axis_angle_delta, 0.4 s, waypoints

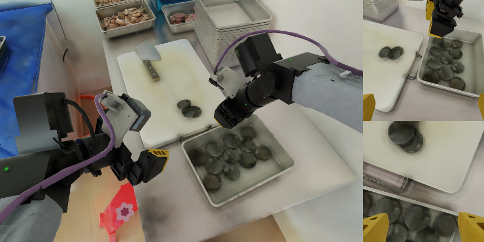R 398 -33 128, 39 26 -89, 71 -69 11, 61. L 254 158 218, 57 -67 -48, -75 -66 2, 93. Camera 27 81 593, 58 3 -81, 3 -100 -1

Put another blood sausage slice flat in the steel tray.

right position: 8.4 11.1 -1.5; rotation: 0.26 0.16 -0.95 15.3; gripper: 6.2
left rotation: -0.59 0.57 -0.58 0.1
